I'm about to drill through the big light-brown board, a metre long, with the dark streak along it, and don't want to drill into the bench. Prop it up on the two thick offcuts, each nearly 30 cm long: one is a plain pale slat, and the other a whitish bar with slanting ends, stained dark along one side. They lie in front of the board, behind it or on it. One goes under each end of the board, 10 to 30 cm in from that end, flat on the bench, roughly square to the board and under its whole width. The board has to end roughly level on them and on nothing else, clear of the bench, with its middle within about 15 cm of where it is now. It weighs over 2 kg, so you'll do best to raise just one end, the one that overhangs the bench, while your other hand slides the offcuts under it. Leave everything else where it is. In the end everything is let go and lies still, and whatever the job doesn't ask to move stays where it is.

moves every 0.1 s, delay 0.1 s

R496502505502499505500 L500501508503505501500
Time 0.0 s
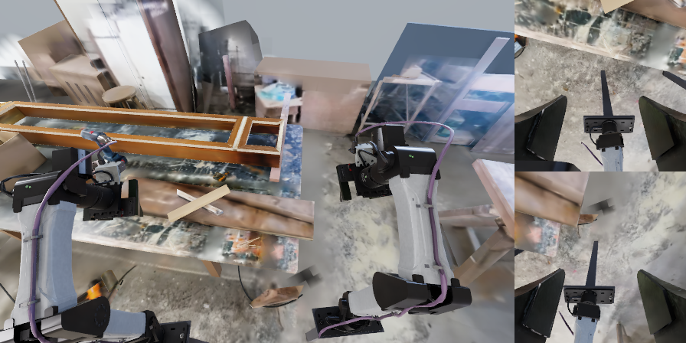C548 R566636343496589546600500509087 L390636331498588547600498508087

R491504509504498510500 L501502516507510501500
R489512513504498518500 L502508525510517502500
R490518516505499523500 L505512530513523502500
R491521516505500526500 L506515533515527501489
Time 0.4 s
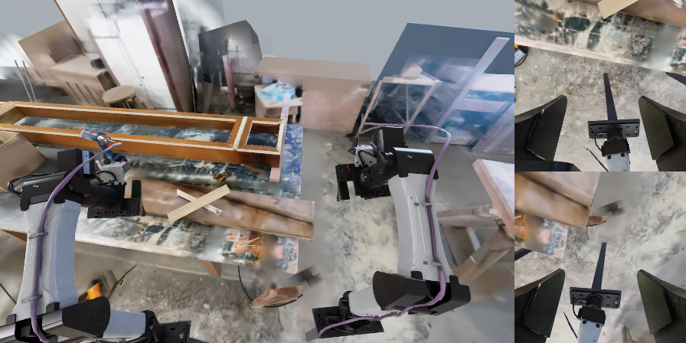C548 R564639345487588546599510510087 L390640335501587549600499500087

R490521516506500527500 L506514533517529501489
R490520516507500528500 L505513533519530500494
R490520515507501528500 L506512532519530499500
R491520515507501529500 L507513532518530499500
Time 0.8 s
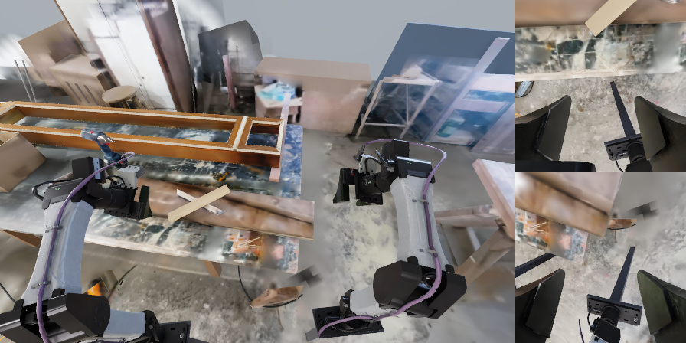C548 R564649348469584545595532507087 L391649342513584552598498479077

R491520516506501529500 L508514532518530498500
R492521517506501530500 L508520532516530497500
R492523517504501530500 L508526531514530496500
R492524516504502531500 L508528530513529495500
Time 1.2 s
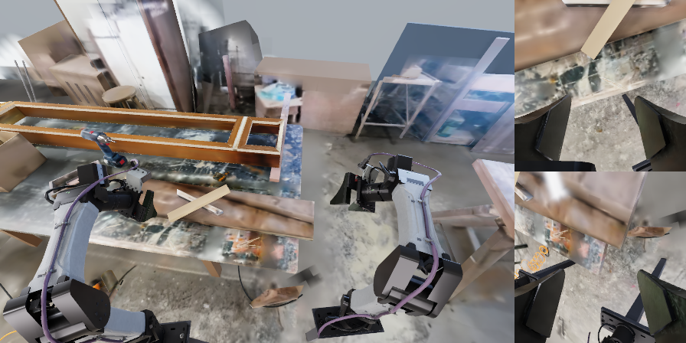C548 R563660351447570548581558505087 L392658350530577556588501452077

R493523516504502531500 L509527529513529494500
R493522515504502531500 L510527527513529493500
R494521515504502531500 L511528525512529492500
R495521514504502531500 L511529522511529491500
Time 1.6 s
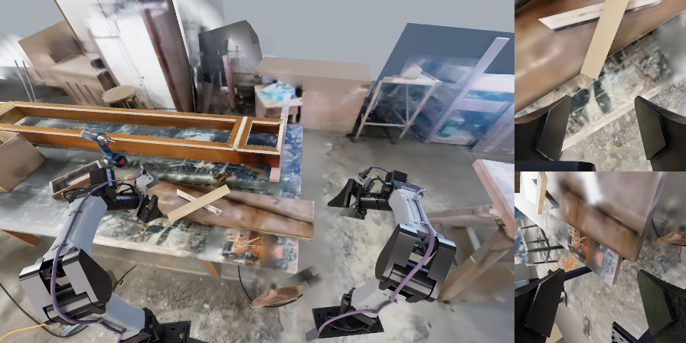C548 R561671355431554549563578502087 L392670358548572551573501431077

R496521514504502531500 L511527522511528491500
R498523514504502530500 L509521523510525490500
R499525514504502528500 L508516521509522490500
R498529511504502522500 L508509513506515491500
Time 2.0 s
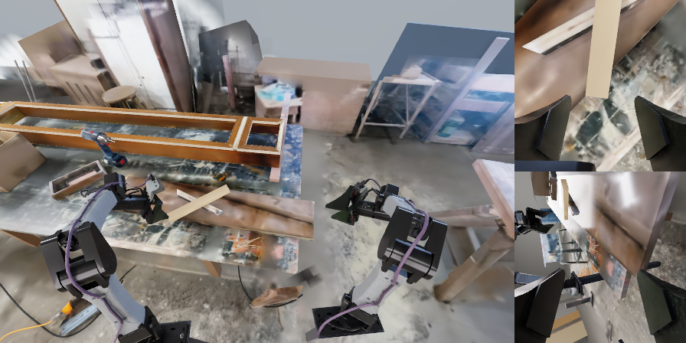C548 R560682359421535550540591500087 L393683366563566542554502416077

R498531508504502516500 L507504505503510492500
R499528507504502512500 L507498501501506493500
R498528505503501508500 L505493501500504493500
R497526503502500507500 L505494498499502493500
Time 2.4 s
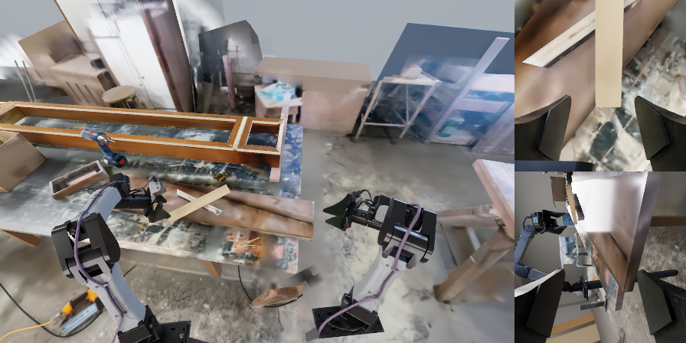C548 R559694361418524552528596500087 L394687370568563538545505411077

R495524501501499506500 L506494496498501493500
R494521499500499505500 L506495495497501493500
R494517498499499505500 L505495495497500493500
R493511497499499505500 L505495495497500493500
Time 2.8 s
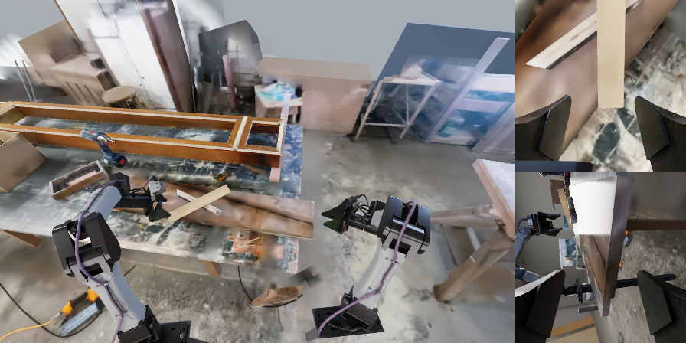C548 R559703362419523554527596501087 L394687370568562538545505411077

R492509495498499506500 L504495496498500494500
R490508493496498506500 L503496497499500496500
R490508492495498507500 L503498498
R490508491495498507500
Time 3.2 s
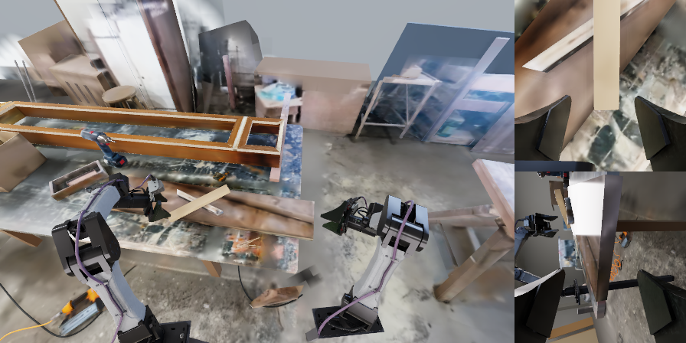C548 R559706362419522554527596501087 L394686369571560537545502411077

R490508491494498507500
R489508490494498507500
R490506491495498507500
R491503491495498507500
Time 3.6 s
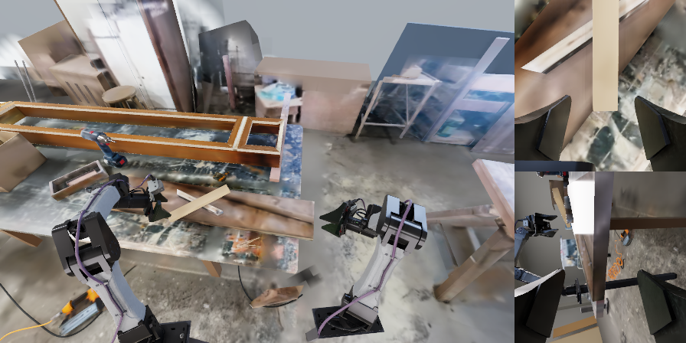C548 R558708361418523553526597498087 L395685369572559537545501411077

R492502493496498506500
R492501493497498506500
R492500493496498506500
R492500493496498506500
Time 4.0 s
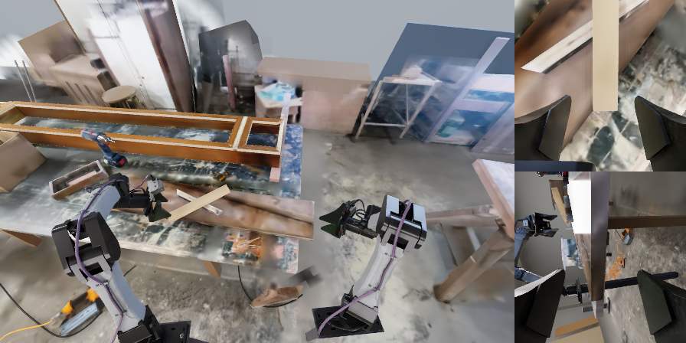C548 R558709361418523553525597498087 L395685369572559537545501411077

R493500494497499505500
R495499495498499504500
R497499496498500503500
R499499499
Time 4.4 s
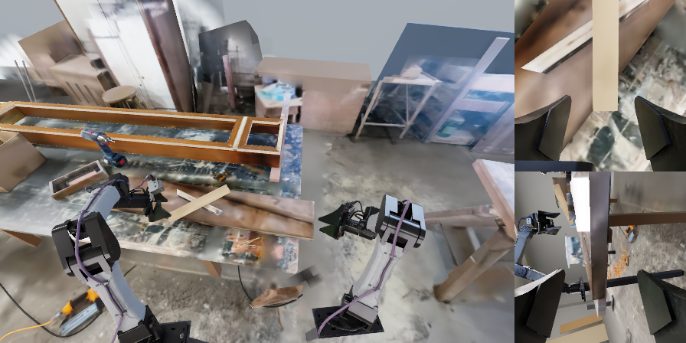C548 R556709360417521552522597496087 L395685369572559537545501411077

hold
hold
hold
hold
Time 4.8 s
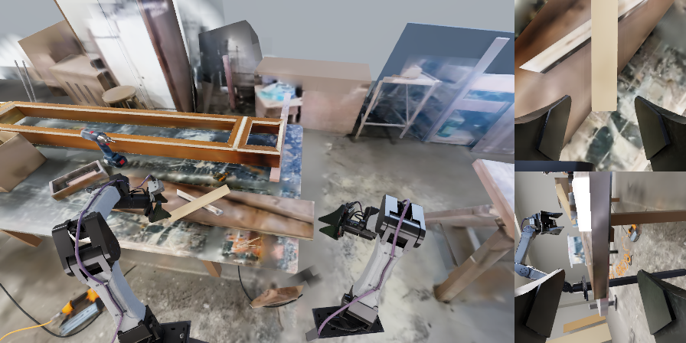C548 R556709359417520551521598495087 L395686369572559537545501411077

hold
hold
hold
R498498510501501499500 L499509507503500502500
R495496520502503499500 L500518513505499503500
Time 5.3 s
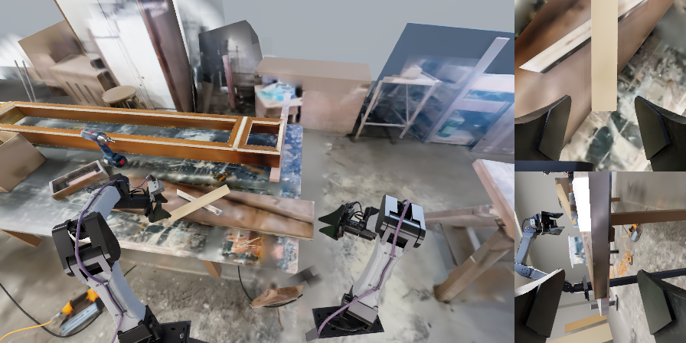C548 R556709359417520551520598494087 L395686369572559537545501411077

R487496525503503499500 L503528511504499502500
R484496527504504498500 L503530509502499502500
R486498527504504497500 L505528508
R495499523504505496500 L503522508
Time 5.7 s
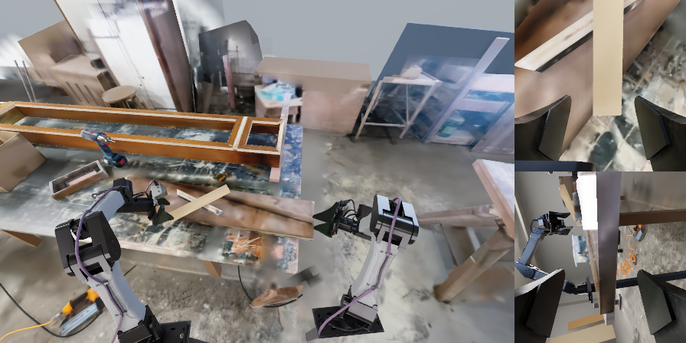C548 R549708362415518550517598494087 L395693370571558539546504411077

R498500520504505496500 L503520505499499500500
R498502516503505496500 L502518502
R494506513501504496500 L503517499497500499500
R494506511501504496500 L503516499496500499500
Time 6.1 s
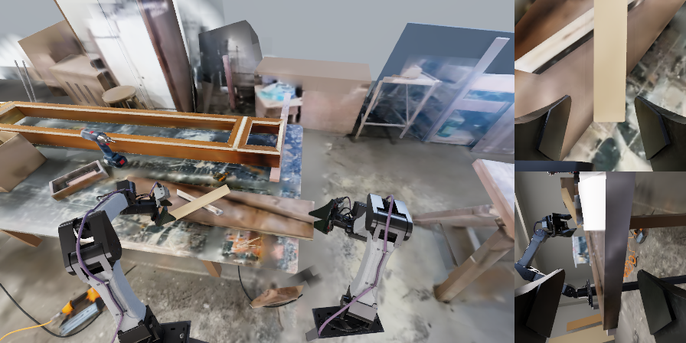C548 R546708366415517550517598495087 L396696371571558540546506411077

R496506511501504496500 L504515499496500499500
R498506510501504496500 L504513498496500499500
R498507510501503496500 L504512498496500499500
R499506509502503496500 L503511498496500500500
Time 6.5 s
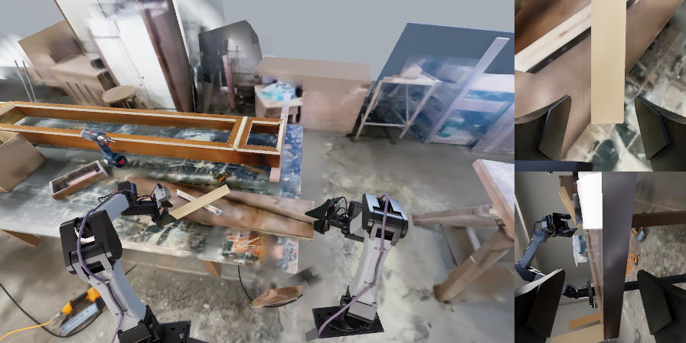C548 R542709366415518549517598494087 L397698370571558540546504411077

R501506508502503496500 L503510498496500500500
R504505508502503496500 L503511498496500500500
R504504508502504496500 L503510498496500500500
R504504508502504496500 L502510498497500500500
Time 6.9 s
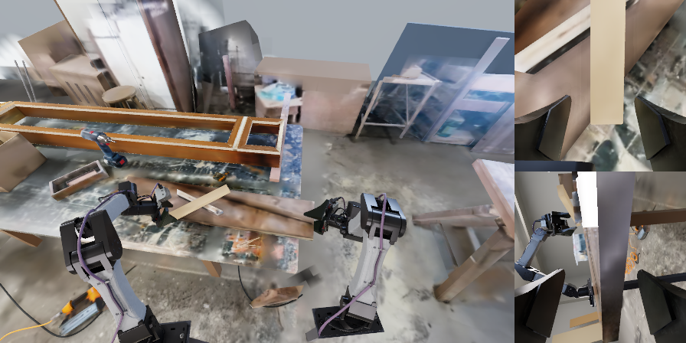C548 R541709366414518548517598493087 L397698370571559539546504411077

R505504508502504496500 L502509498
R505504508502504496500 L501506499
R505504508502504496460 L500503500499500500460
R504503507503503496460 L499501501500500500460
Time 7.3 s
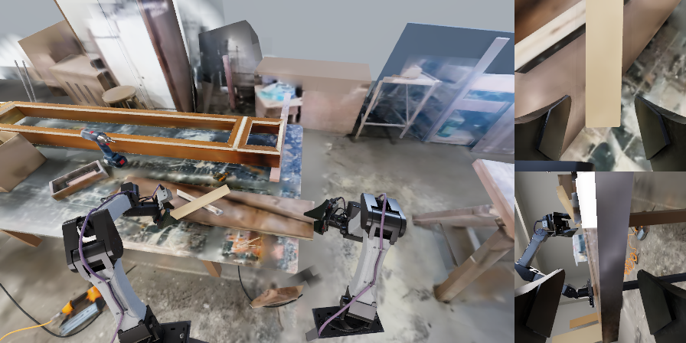C548 R541709366415519549517598493079 L397700370571559537546501411069

R503502506502502497460 L499499502500500500460
R502501504502501498460 L499498502501500500461
R502500503502501499460 L499498501501500500461
R501498501502499500476 L499498501501500500461
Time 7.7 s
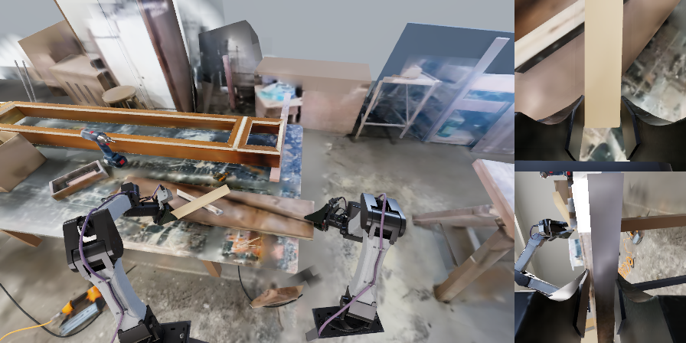C548 R542711367417520551520598493025 L398701369571560537546501411040

R501498501501500500476 L500499501
R501498501501500499476 L500498501
R501498501 L499498501
R501498501 L499499501
R501498501 L500499501
R501498501 L500499501
R500498501
R500498501
R500498501
R501498501
R500498501
R500498501 L501494498498500499490
R501498501 L502490495497501499490
R500498501 L501480495499501500490
R500498501 L501470493
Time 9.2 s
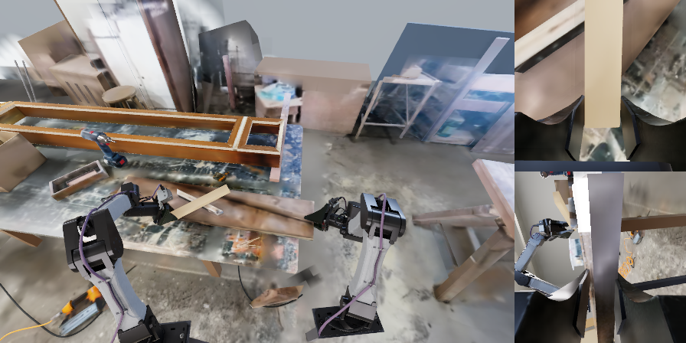C548 R542711367416520551520598493025 L397700369571560537546500411040

R500498501 L501473480502502501490
L502475467505502502490
R500498501 L505481455505503503490
L503488453504502503490
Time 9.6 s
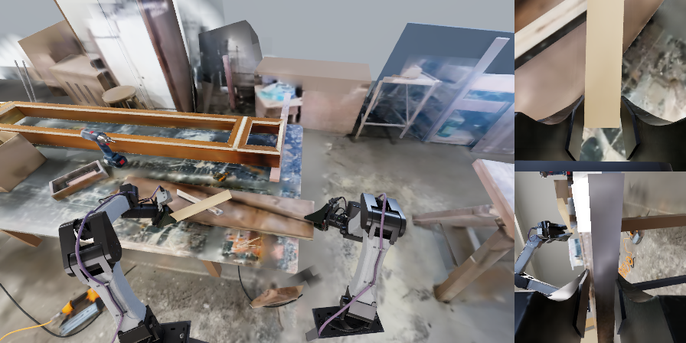C548 R542711367417521551520598493025 L399698365571561535545499411040

L501494458504502503490
L501498459504502503490
L501499459503502503490
L501500457503502503490
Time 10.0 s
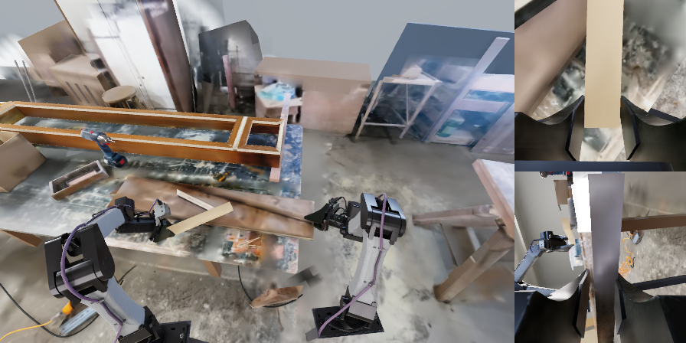C548 R542711367417521551520598493025 L401699348571562534544499410039

L500497471503502503490
L500498469503502503490
L502497467503502502490
L504499457
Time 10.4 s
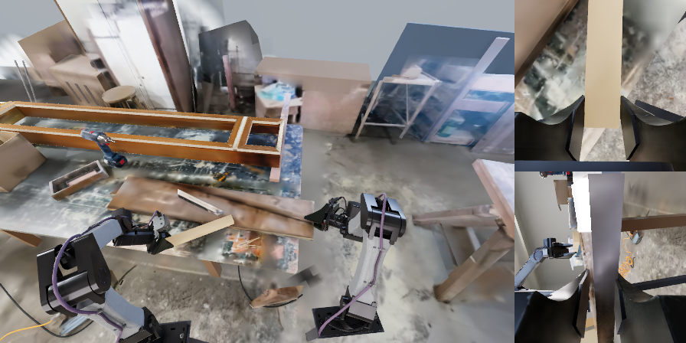C548 R542711367417521551520598494025 L402701337570563533543499410039

L502497469
L503499467500502501490
L504500462
L506501459
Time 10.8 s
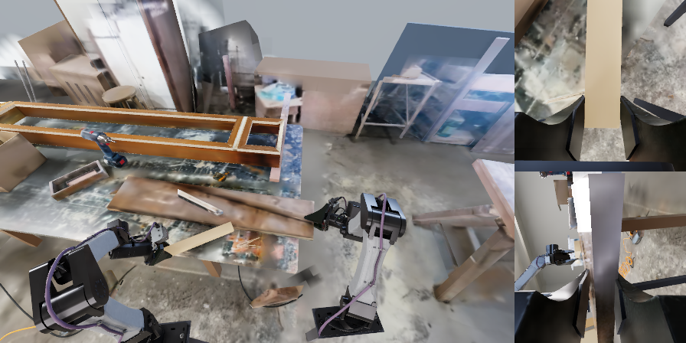C548 R542711367417521551520598494025 L402702328569564534543502410039

R500497498497500500490 L506500463497500500490
R499495496494500500490 L506498471497500499490
R497482494492500499490 L506496480498500498490
R496471492489500498490 L505494486498500498490
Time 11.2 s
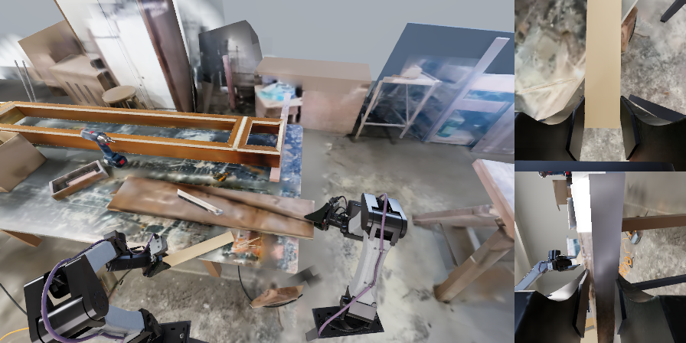C548 R542709367417522551522597493026 L403704320568565534544502410039

R495463492489500497490 L506494489498500498490
R495461492488500497490 L506494489498500498490
R495468493488500498490 L506494489498500498490
R495467495488500499490 L506494489497500498490
